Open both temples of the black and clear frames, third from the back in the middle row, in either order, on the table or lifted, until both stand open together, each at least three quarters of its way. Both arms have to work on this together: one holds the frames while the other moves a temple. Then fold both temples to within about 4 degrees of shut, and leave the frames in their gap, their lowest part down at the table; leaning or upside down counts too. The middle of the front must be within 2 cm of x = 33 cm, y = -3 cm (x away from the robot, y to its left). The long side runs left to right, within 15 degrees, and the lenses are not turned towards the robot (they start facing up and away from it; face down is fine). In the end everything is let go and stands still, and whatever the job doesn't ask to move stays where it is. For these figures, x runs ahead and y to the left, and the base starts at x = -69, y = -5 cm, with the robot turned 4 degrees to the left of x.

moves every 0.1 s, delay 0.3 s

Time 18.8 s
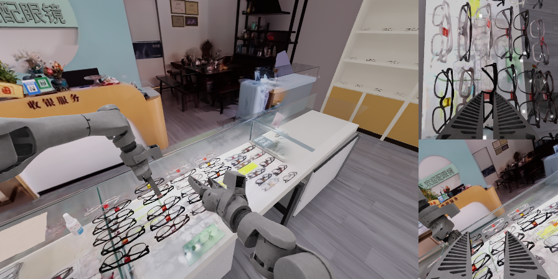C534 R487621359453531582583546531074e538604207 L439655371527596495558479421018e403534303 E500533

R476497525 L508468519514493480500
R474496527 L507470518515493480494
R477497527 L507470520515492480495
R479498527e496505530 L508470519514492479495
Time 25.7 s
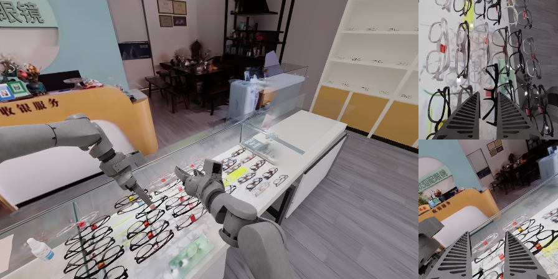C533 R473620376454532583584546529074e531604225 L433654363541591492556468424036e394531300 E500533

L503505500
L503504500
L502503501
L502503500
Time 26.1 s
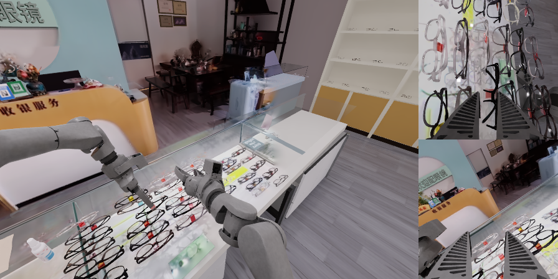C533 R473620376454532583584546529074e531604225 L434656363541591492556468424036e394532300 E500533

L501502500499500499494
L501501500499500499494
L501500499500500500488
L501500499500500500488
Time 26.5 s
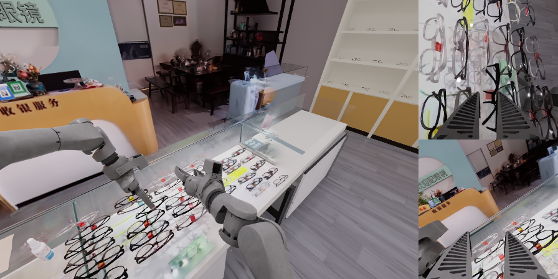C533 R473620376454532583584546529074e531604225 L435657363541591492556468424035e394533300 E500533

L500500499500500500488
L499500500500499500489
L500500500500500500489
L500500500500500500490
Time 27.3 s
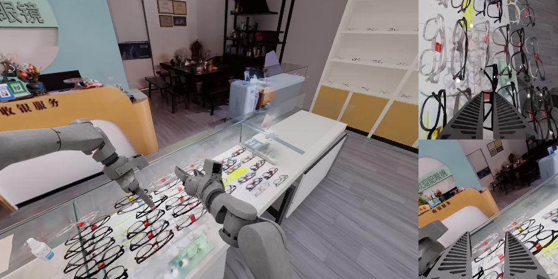C533 R473620376454532583584546529074e531604225 L435657363541591492556467424018e394533300 E500533

L500500500500500500504
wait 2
L499499499500502503500
L499497498500504506500
L499497498502505506500
L499497497504506505500
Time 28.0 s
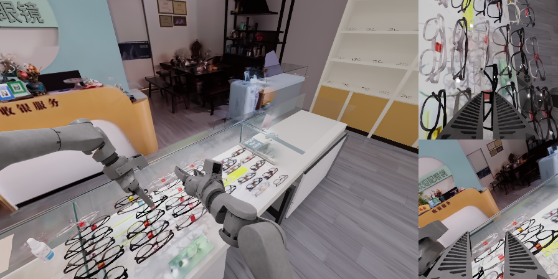C533 R473620376454532583584546529074e531604225 L435657363541591491556468424018e394533300 E500533

L497496496504504505500
L497495496504501504500
L497493496506498502500
L499491496507495500500
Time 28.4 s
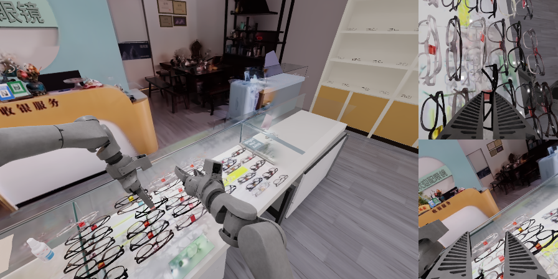C533 R473620376454532583584546529074e531604225 L435656361534594491553474419018e393531299 E500533

L498494496504496500500
L497499497
hold
hold
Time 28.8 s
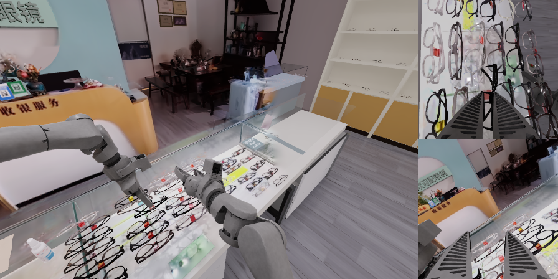C533 R473620376454532583584546529074e531604225 L435654360532595500555481419018e388529293 E500533

hold
L499494501501499498500
L499489501502499497500
L500479504504498493500
Re510504503 L502471507505497489500
Re512505504 L505467515507496485500
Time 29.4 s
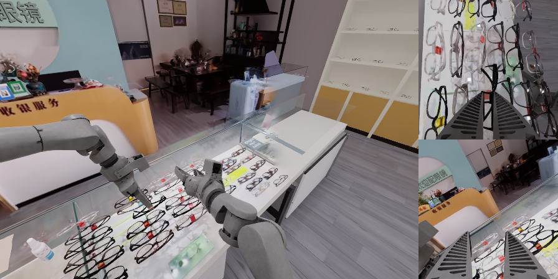C533 R473620376454532583584546529074e531604225 L434653359533595501556481420018e386528291 E500533

R499498501 L509465522509495483500
R498499500 L511466526510495481500
R498499500 L512466527510495480500
R494500495501498502500 L512467528510494480500
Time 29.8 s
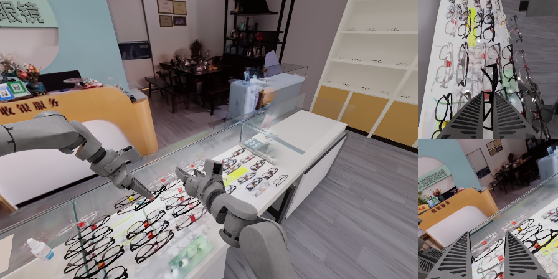C533 R474621376454533583584546528074e533605225 L437641364548587510557478421018e382527283 E500533

R491501490502495503500e518506498 L513467528510494480500
R483505493502494503500e517506503 L512468527510495481500
R478508499502493503500 L512469526510495481500
R479507509501496502500 L511474522508496484500
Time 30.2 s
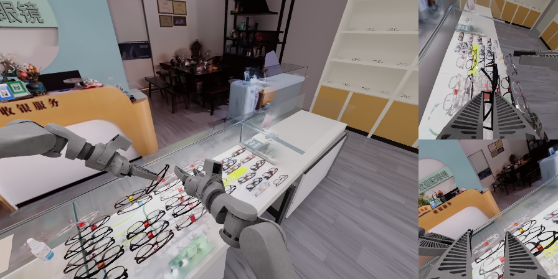C533 R472619375452530582583547531074e535605226 L443627376569568526556473422018e379528279 E500533

R485507517 L510480517506497487500
R488504518 L508485512505498491500
R492503517 L506490508504499494500
R496502510 L504495503502500497500
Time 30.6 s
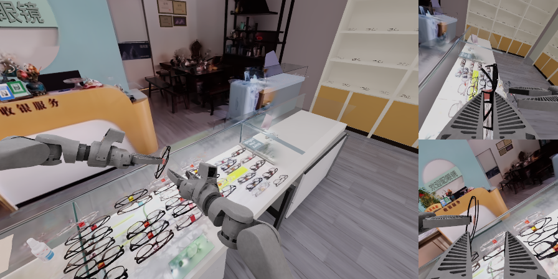C533 R465622376445527579579549537074e538607228 L447615386580546539555469422018e380532279 E500533

R499500504 L502498500
L502498499
L502498500
L501498500
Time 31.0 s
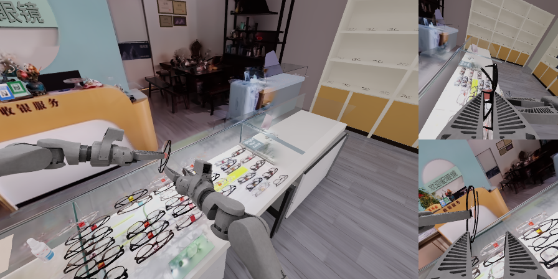C533 R461624380445527579578550537074e536607233 L449612389582538542554468422018e380534280 E500533

L501498500
R502500501
hold
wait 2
R496502504
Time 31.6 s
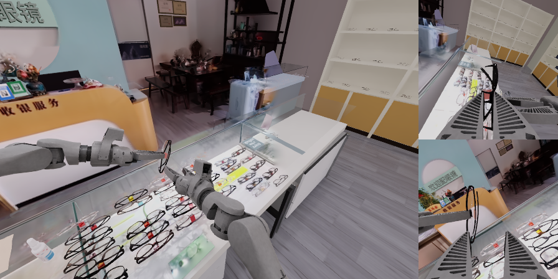C533 R461623381445527579579549537074e535607234 L449612389583538541554468422018e380534281 E500533

R492503509499500501500
R491503512
R491502513
R492502513
R492502512e504501516
R496502509e507502513
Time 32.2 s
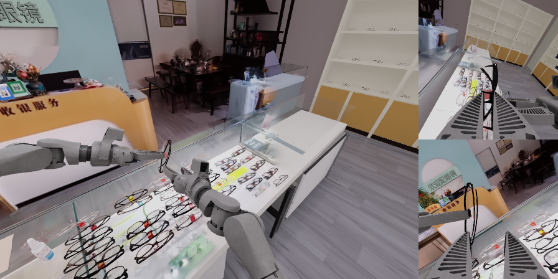C533 R459625384445527579578550537074e534606237 L449612389583538541554468422018e380534281 E500533

R500503506
R504505505
R508507504
R513511505
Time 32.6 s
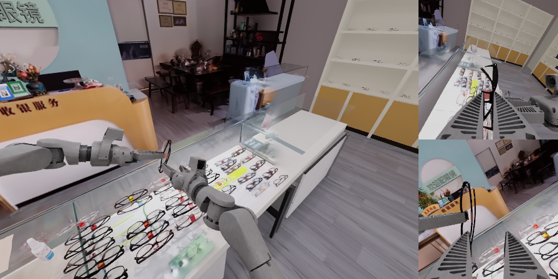C533 R457626388446527579579550537074e535606241 L449612389583538542554468422018e380534281 E500533

R514513505
R515515505e513504504
R514516504e512504503
R512514502
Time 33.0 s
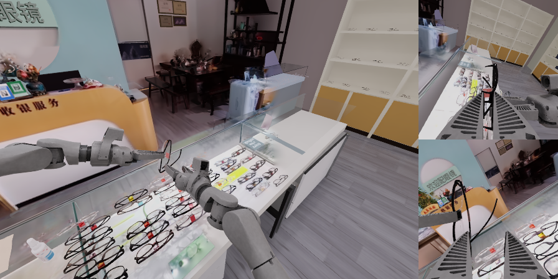C533 R460629389445527579579550537074e537607242 L449612389583538542554468422018e380534281 E500533

R508511500
R507506497
R507503495
R507490495
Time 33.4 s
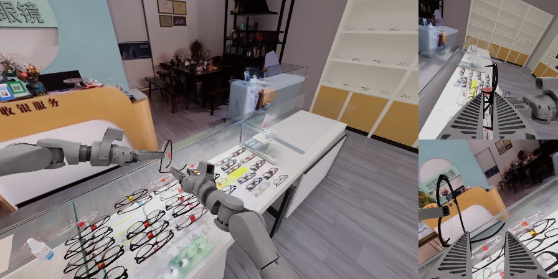C533 R464634391445527579579549537074e540608243 L449612389583538542554468422018e380534281 E500533

R507482494
R502469499
R497461503
R493453508
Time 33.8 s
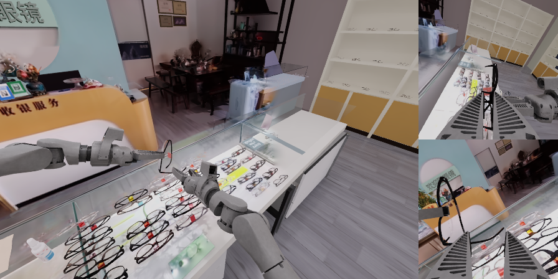C533 R467632389445527579579549537074e541608242 L449612389583538542554468422018e380534281 E500533

R493453510
R492465510
R492477509
R492490509
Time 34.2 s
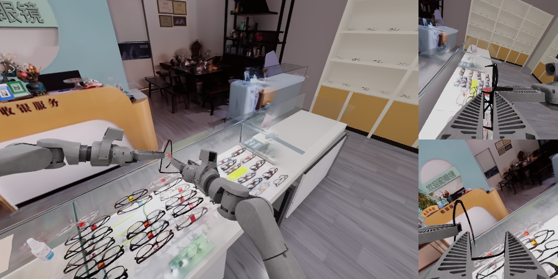C533 R466618391446528579579549537074e539608245 L449612389583538542554468422018e380534281 E500533

R492499509
R494503508
R496502508e505500510
R502502507e509501509
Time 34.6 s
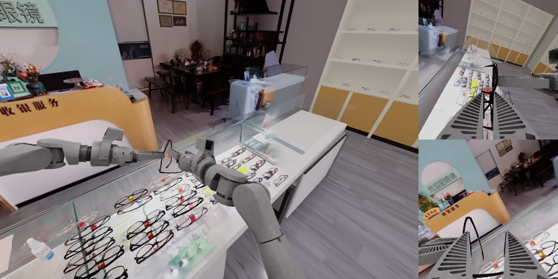C533 R463611395446527579579549537074e536606250 L449612389583538542554468422018e380534281 E500533

R510504508
R516505510
R518504511
R518504511
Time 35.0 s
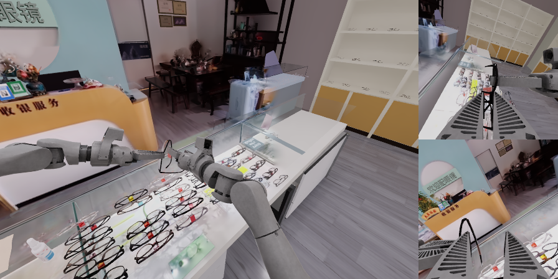C533 R463612398446527579579550537074e537606254 L449612389583538542554468422018e380534281 E500533

R517505510
R513504507
R509503504
R506501498
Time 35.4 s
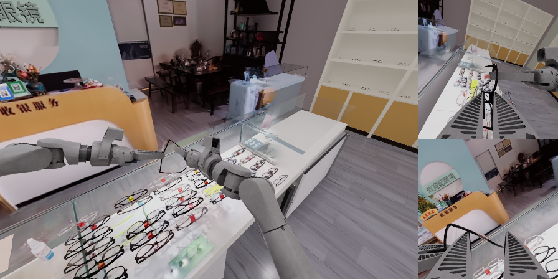C533 R470613402446527580579550537074e541606256 L449612389583538542554468422018e380534281 E500533

R506501494
R507497491
R509496490
R506498494
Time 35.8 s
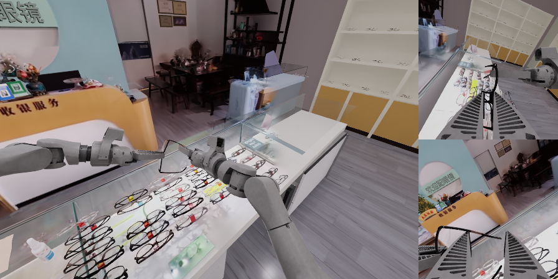C533 R474614403446527580579549537074e543607257 L449612389583538542554468422018e380534281 E500533

R503501497
R501502498
R501502499
hold
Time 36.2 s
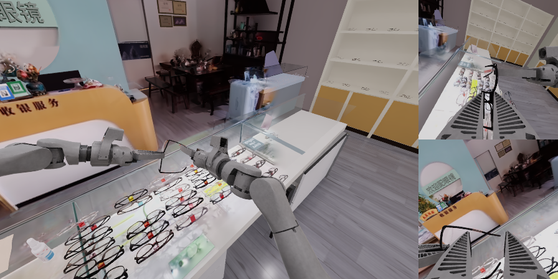C533 R476612401446527580579549537074e544607255 L449612389583538542554468422018e380534281 E500533

hold
hold
hold
hold
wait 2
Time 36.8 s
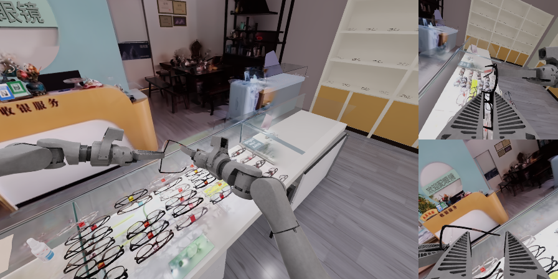C533 R476613401445527579578550537074e544607256 L449612389583538542554468422018e380534281 E500533

R504492504
R509485508
R509480512
R506481512
R500488512
R495495512
R492501511
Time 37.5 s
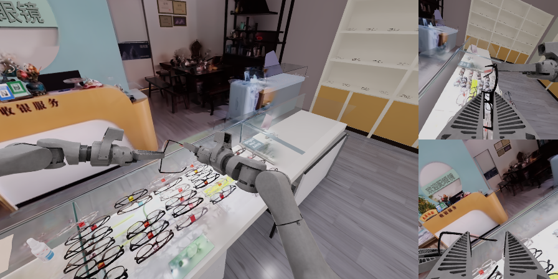C533 R479609403445528579578550537074e544606259 L449612389583538542554468422018e380534281 E500533

R490501510
R491507503
R492511497
R490517489
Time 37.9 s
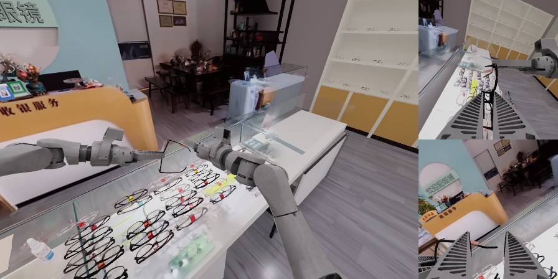C533 R478608407445528579578551536074e543605262 L449612389583538542554468422018e380534281 E500533

R487522484
R483521481
R481519480
R480512481
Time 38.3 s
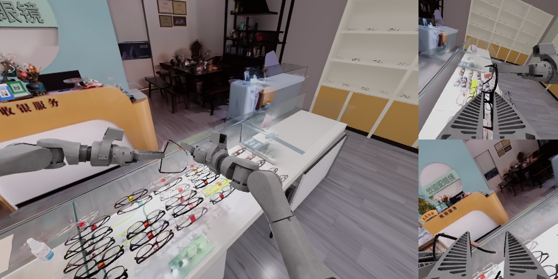C533 R474613405445527579578551537074e543606259 L449612389583538542554468422018e380534281 E500533

R480508483
R483502488
R486498491
R491495495
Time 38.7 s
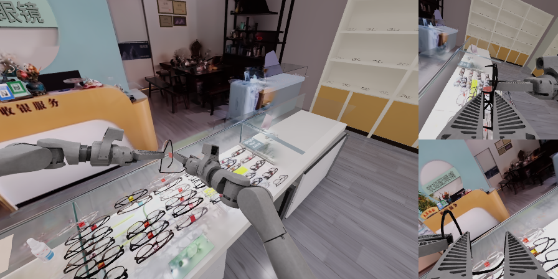C533 R467620397445528579578551537074e541607252 L449612389583538542554468422017e380534281 E500533

R494496498
R499499498
R502501497
R508515489
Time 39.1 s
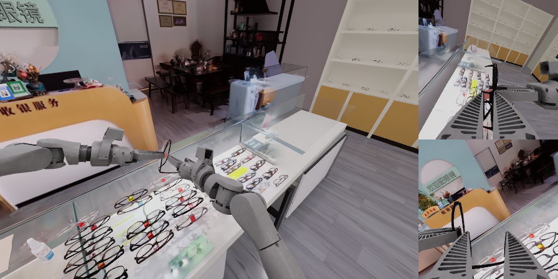C533 R462620394445528579578551537074e539607249 L449612389583538542554468422017e380534281 E500533

R513527482
R512539478
R506541479
R500538483
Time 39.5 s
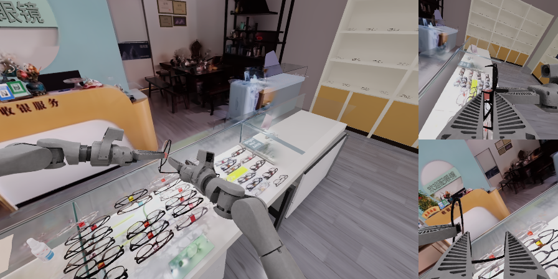C533 R464624391445527579578551537074e541608246 L449612389583538542554468422017e380534281 E500533

R497532488
R494518497
R493509504
R492500510
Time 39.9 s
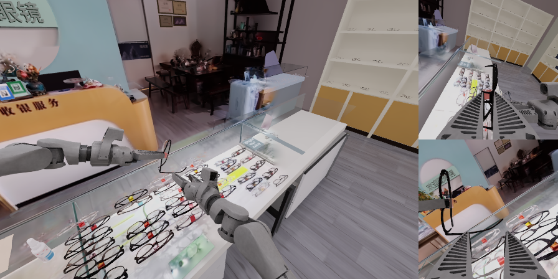C533 R466638385445527579578551536074e544609238 L449612389583538542554468422017e380534281 E500533

R492497513
R498489514
R505483515
R507476516
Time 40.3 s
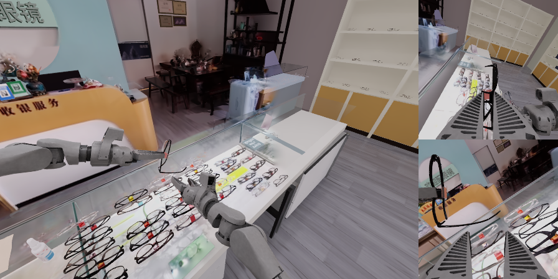C533 R465643386446528579578551536074e543609239 L449612389583538542554468422017e380534281 E500533

R505472515
R501468513
R498466512
R494467508
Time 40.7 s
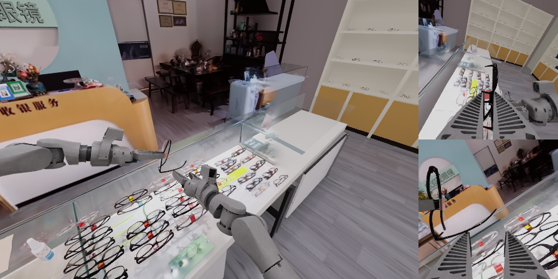C533 R466638391445528579578550536074e543609244 L449612389583538542554468422017e380534281 E500533

R493470506
R491476503
R490479501
R491486499
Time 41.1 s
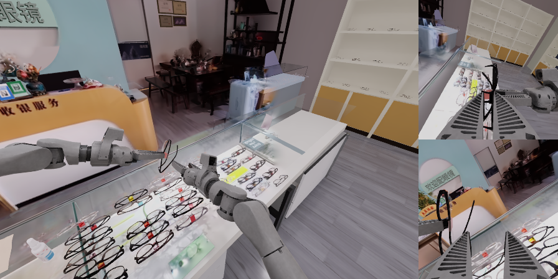C533 R466627394445528579579550536074e542608248 L449612389583538542554468422017e380534281 E500533

R492490498
R497495498
R500497497
R505499489
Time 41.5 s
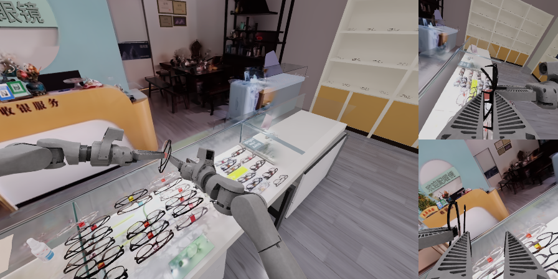C533 R464621395446528579579550536074e540607249 L449612389583538542554468422017e380534281 E500533

R509501482
R509501477
R508500476
R505499481
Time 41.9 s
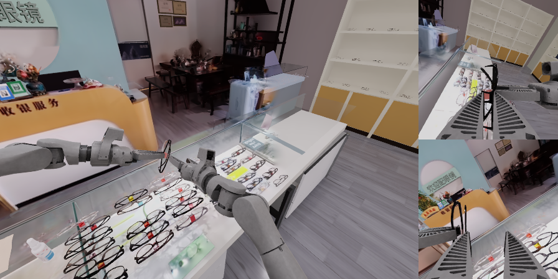C533 R465620392445527579578550537074e541608246 L449612389583538542554468422017e380534281 E500533

R502499487
R500499493
R499500497
R498500499
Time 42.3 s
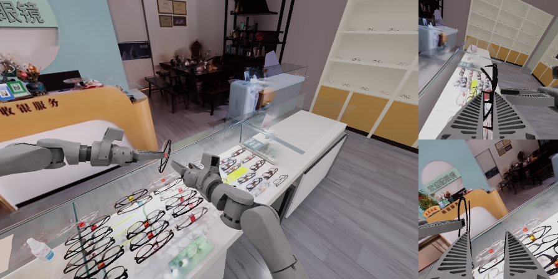C533 R468620385446527579578550537074e543609239 L449612389583538542554468422017e380534281 E500533

R498499499
R498499499
R498499499
R498499499
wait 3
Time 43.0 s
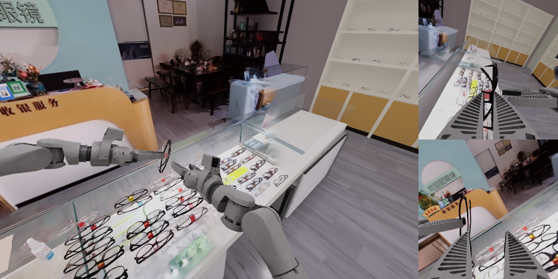C533 R468620383446527579578550537074e544609238 L449612389583538542554468422017e380534281 E500533

hold
R504500497 L498504497498500502500
R508500493 L496507493497501504500
R517503487 L490513488494502508500
R524503483 L485518484492503511500
R530505477 L481523478489504515500
R533505473501500499500 L479527473486505518500
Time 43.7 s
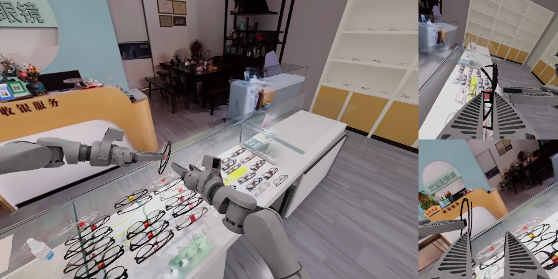C533 R470619381445527579578550537074e545609236 L448614387582542539554468422017e380533280 E500533

R530507474 L477528470485506520500
R527505477 L476529469484506521500
R520503484 L476530468484506522500
R515502489 L477530468484506522500
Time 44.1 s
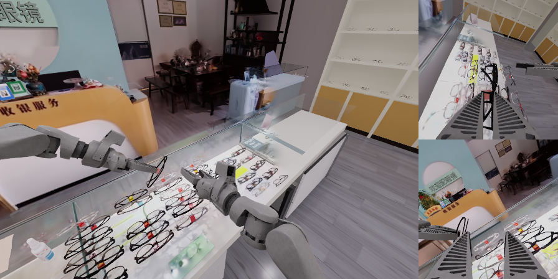C533 R481620373445526579578550537074e552610227 L440625377572565525556468424017e380528281 E500533

R508501495 L480529470485506520500
R504500499 L482528473486506518500
R502499501 L489529482491504512500
R502499501 L496530490495502507500
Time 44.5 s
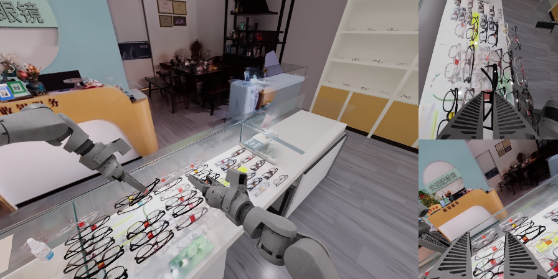C533 R487622367445527579579549537074e557609219 L429638363549587503560469426017e384525287 E500533

R502499501 L497529494498501504500
R502499501 L498525496
L499518498
L500514498
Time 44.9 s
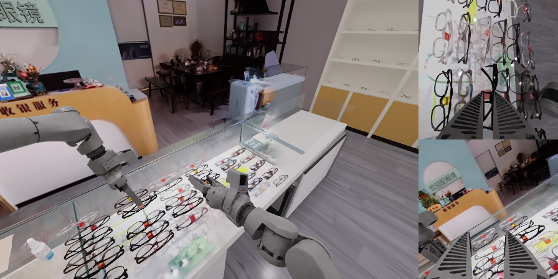C533 R487622366445527579578549537074e558608219 L426649357535593490561469427017e389527294 E500533

L500508499
L500503500
hold
hold
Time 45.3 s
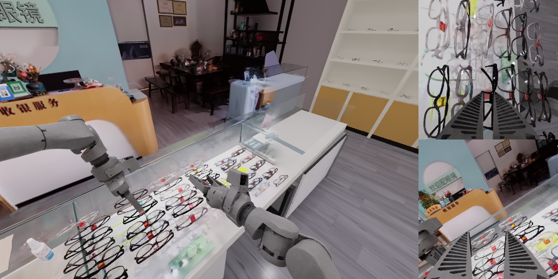C533 R488621366446527580579549537074e558608219 L426655356534593490561470427017e390530295 E500533

L500503501
L500506501
L500506500
L500505500
L500503501500499500514
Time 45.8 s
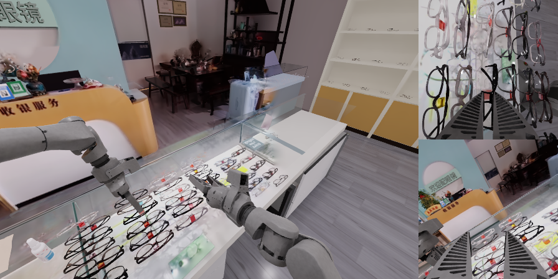C533 R488621366446527580579549537074e558608219 L426656356534593490561470427017e390530296 E500533

L500501501500499500505
hold
hold
hold
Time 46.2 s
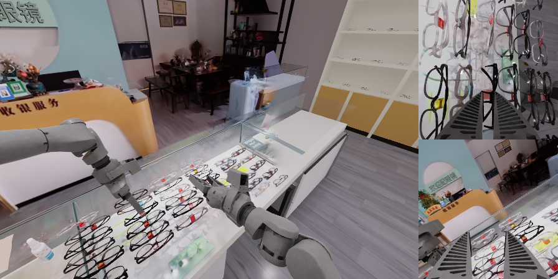C533 R488621366446527580579549537074e558608219 L426658356534593490561470427023e390531296 E500533

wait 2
L500502500
L500503500
L500503500
L501502500
L501501501500501500506
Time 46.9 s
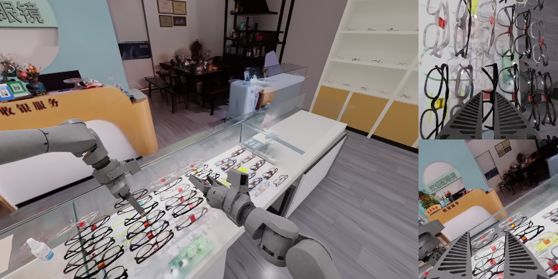C533 R488621366446527580579549537074e558608219 L426658356534593490561470427023e390531296 E500533

L500500501500501499506
L500498501500501499512
L498498501500501500509
L498499500500500501505
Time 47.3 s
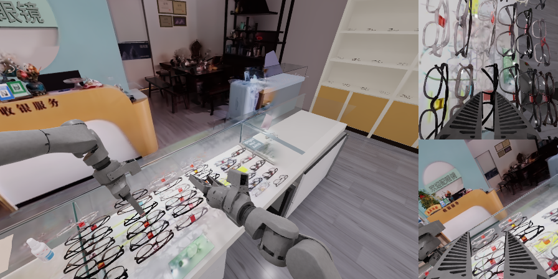C533 R488621366446527580579549537074e558608219 L426659356534593490562470427025e391531296 E500533

hold
hold
hold
hold
